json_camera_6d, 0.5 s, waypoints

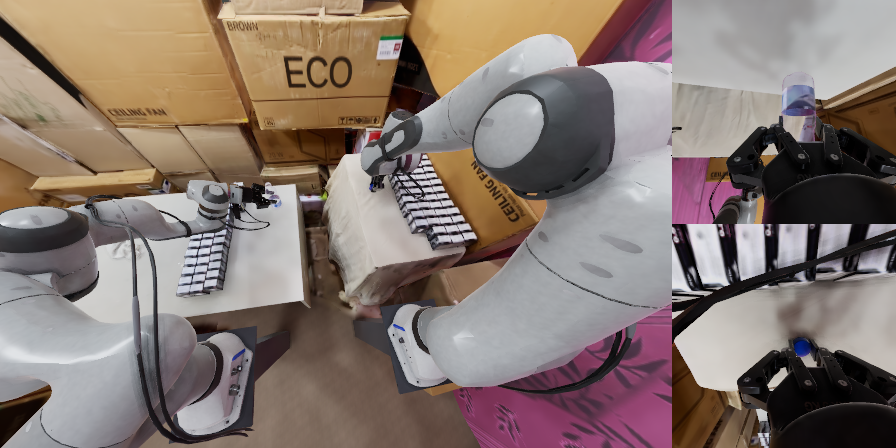R 169 -167 853, -7 44 89, 7 90 -44, 31. L -316 -135 953, 74 -1 68, -37 -84 39, 54. Camera 904, 7 -44 -89
{"right": {"position": [0.169, -0.167, 0.853], "rotation": [0.995, -0.028, 0.097, 0.068, 0.897, -0.437], "gripper": 0.031}, "left": {"position": [-0.316, -0.135, 0.953], "rotation": [-0.566, 0.540, 0.623, -0.373, -0.841, 0.391], "gripper": 0.054}}

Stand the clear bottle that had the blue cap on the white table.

{"right": {"position": [0.168, -0.166, 0.852], "rotation": [0.995, -0.027, 0.100, 0.069, 0.895, -0.440], "gripper": 0.000}, "left": {"position": [-0.319, -0.136, 0.954], "rotation": [-0.570, 0.543, 0.616, -0.376, -0.839, 0.392], "gripper": 0.015}}
